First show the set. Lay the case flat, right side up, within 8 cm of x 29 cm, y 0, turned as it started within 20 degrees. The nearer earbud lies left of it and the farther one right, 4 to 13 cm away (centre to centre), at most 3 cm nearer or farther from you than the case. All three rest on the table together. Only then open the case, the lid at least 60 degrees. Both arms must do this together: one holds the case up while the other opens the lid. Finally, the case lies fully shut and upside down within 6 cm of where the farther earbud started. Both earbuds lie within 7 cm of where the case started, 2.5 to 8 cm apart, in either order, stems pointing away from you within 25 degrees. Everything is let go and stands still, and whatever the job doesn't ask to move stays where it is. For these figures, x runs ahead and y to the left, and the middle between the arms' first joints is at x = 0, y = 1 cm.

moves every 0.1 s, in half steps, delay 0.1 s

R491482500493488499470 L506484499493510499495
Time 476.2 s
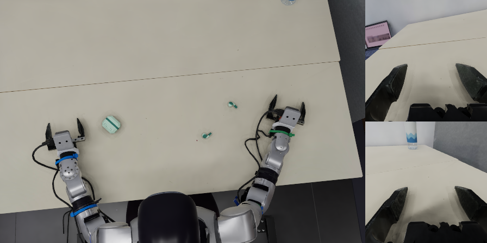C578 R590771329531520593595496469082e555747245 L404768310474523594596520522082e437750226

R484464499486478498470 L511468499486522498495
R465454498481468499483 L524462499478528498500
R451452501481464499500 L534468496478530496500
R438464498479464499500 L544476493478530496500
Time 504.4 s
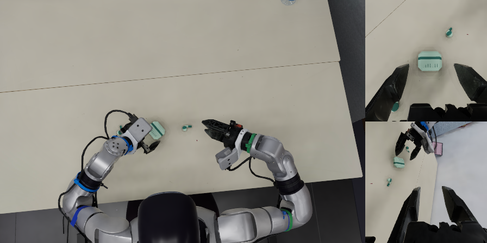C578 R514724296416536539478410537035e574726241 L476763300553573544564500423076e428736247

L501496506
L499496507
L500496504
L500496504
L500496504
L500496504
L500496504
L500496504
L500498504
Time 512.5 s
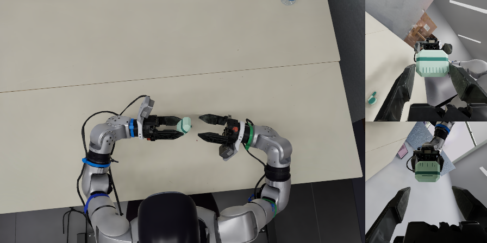C578 R511724297402492518493432427072e564738249 L501727296600496498496432426053e440737258

R499494498 L502490495
R497496499 L502490495
R496496497 L502490495
R496496497 L502490495
R497494499 L502490495
R497494499 L502490495
R496494497 L503490496
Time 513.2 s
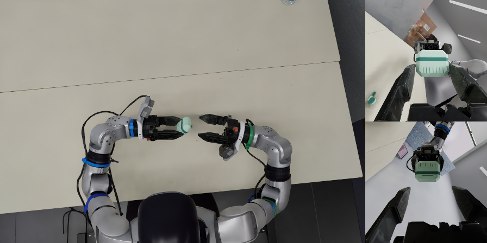C578 R511724297402491518493432427072e564738249 L501727296600496498496432427053e440737258

R496494497 L501494497
R496494497 L501496497
R498494496
R496494497
R496494497
R496494497
R496494497
R498494496
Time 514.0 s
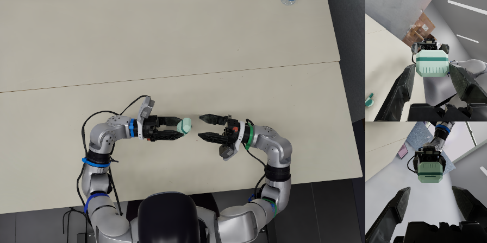C578 R511724297402492518493432427072e564738249 L501726295600495497494432426053e440737258

R498494496
R499496498
R499496498
hold
hold
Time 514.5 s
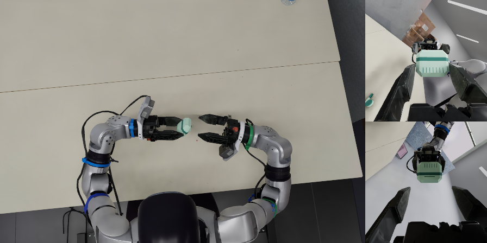C578 R511723296402491517493432427072e564738249 L502726295600495497494432426053e440737258

R485498501
R472498503502496499500
R468498503
R472502503501494497500e504490512
R476502501e508486507
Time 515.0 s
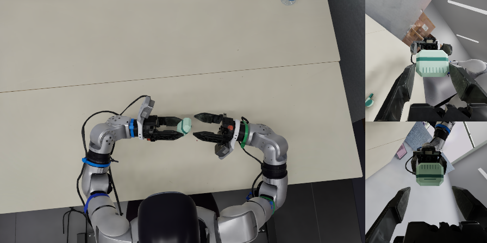C578 R507723297402492515494433426072e563738251 L502726295600495497494432426053e440737258

R479500504
R481498503499498503500
R484498504
R483500502499496503500
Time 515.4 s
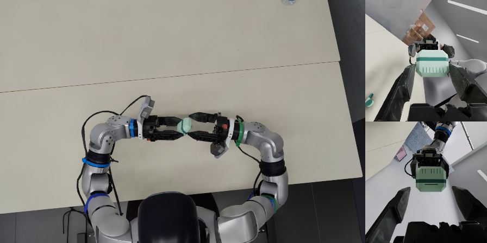C578 R503724297401493513495433426072e564737252 L502726295600495497494432426053e440737258

R488500502e503492505
R495500503e505492502
hold
hold
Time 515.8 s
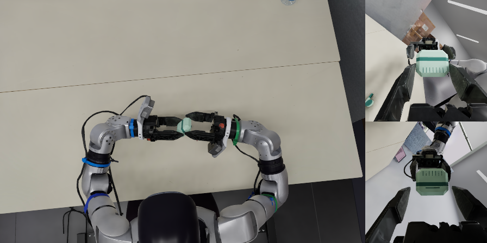C578 R502724298401493512496433426072e564736253 L502726295600495497494432426053e440737258

hold
hold
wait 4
R500500500500500500460
R500500500500500500460
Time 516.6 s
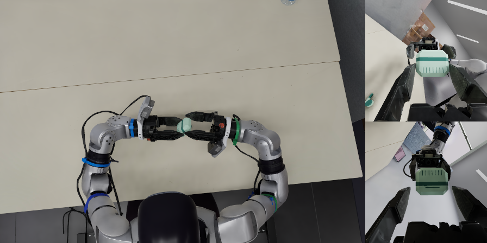C578 R502724298401492512496433426065e564736253 L502726295600495497494432426053e440737258

R500500500500500500473
R500500500499502498478
R500500500500502500478
R500500500502502499478
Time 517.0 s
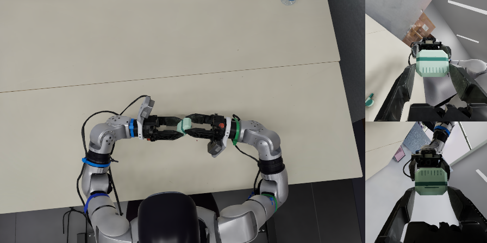C578 R502723298401492512497433426053e564736253 L501726295600495497495432426053e440737258

hold
hold
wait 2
R501500502500510509490 L502502499500492491490
R504500503501518520490 L502502499500484482490
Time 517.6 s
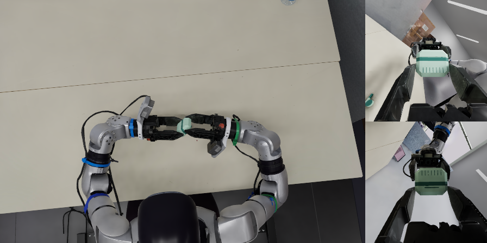C578 R502724298401490514496432426052e563738251 L501726295600494498494432427053e440738257

R505496504502524526490 L503500501499478476490
R505490504505526527490 L503494501501478477490
R504490503506526529490 L504494498501478477490
R503492501506524529490e480528454 L504496498501478477490
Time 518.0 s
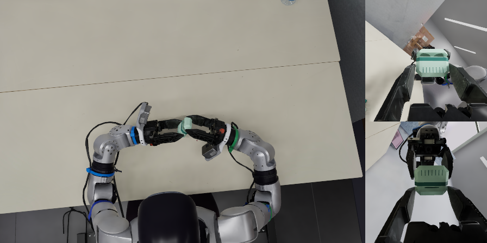C578 R503724298407476527496432427053e560743244 L502727295598481510494432427053e443744251

R503494501505524527490e480522457 L504496498501478477490
R503494501503524528490 L504496498502480478490
R502494499504524529490 L504498498502480478490
R501496497504524529490 L503498496502480478490
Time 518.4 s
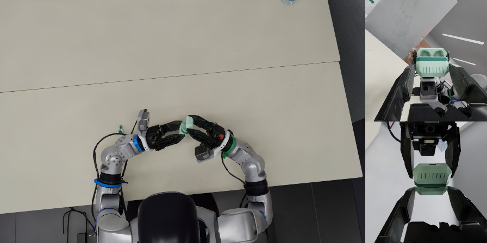C578 R504723299418460541496432426052e555748236 L502727295591467523494432427053e447751243

R501496497504524529490 L504500495501478477490
R500496496503524528490e471512466 L504498495501478477490
R500496496505514518490e490502480 L504498495504486487490
R497496495504506507490 L504498495504494495490
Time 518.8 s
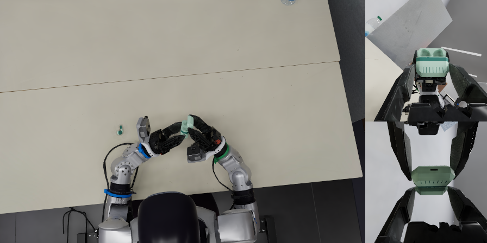C578 R504722299433447552495433426052e547752230 L503727295582455535494432427053e453754236

R497500495 L504500495
R495502496 L503502496
R495502496 L503502496
R495502496 L503502496
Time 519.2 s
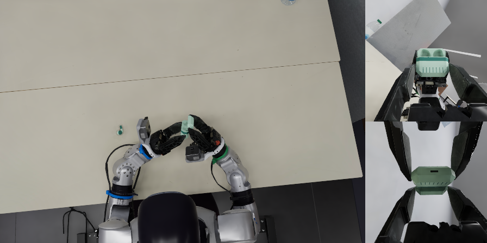C578 R505722299435445553495434425052e547752230 L503727295581454536494433426053e454754235

R495502496 L503502496
R495502496 L503502496
R495502496 L503502496
R496502497 L504502498
R496502497 L504502498
R497504499
